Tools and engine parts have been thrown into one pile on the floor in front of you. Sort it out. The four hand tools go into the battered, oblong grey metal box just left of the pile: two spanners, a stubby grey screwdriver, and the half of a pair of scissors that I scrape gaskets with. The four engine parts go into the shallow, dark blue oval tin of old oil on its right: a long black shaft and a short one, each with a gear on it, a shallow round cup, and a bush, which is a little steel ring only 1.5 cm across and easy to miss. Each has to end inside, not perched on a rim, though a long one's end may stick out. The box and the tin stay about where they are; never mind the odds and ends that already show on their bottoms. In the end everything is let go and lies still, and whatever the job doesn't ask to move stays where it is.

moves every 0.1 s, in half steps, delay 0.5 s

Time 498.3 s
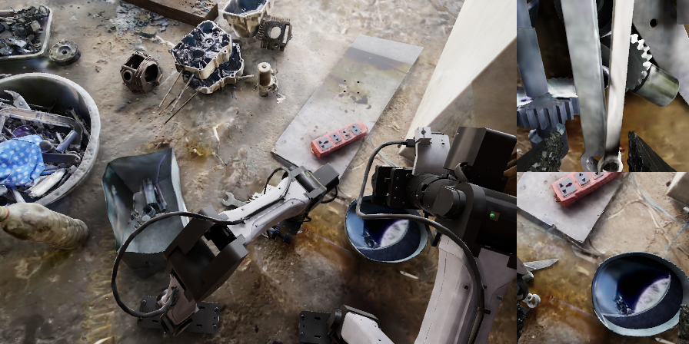C566 R569636303503586551600500494094 L526702298498600496551504586041

L510516515507500497500
L510518515505502497500
L511506517507502497500
L511494517507502497500
L511488517507500497500
L511482517507500497500
L511482517505502497500
L511482517507502497500
L511490519507502497500
L510500522505500497500
L510508522505500497500
L510516522505500497500
L512514521507502497500
L512514521507502497500
L510512520507502497500
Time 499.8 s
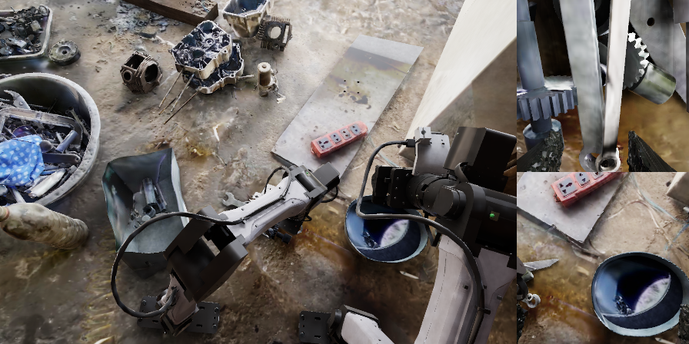C566 R569636303503586551600500494094 L527701298498600497551504586041

L510510520507500497500
L509510518507500497500
L509510518507500497500
L509510518507502497500
L507508519505502497500
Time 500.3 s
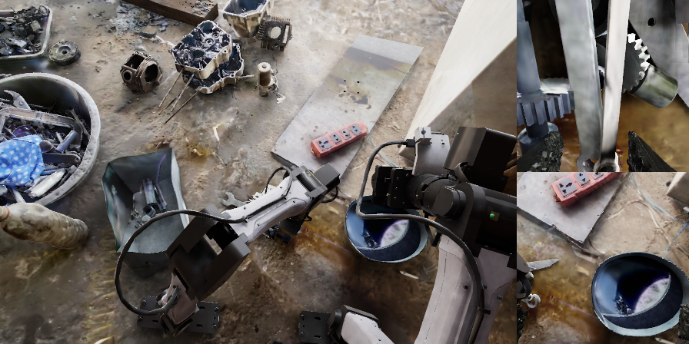C566 R569636303503586551600500494094 L527702298498600496551504586041

L506508517505502497500
L506508517505500497500
L506508517505500497500
L506508517505500497500
L506508517505500497500
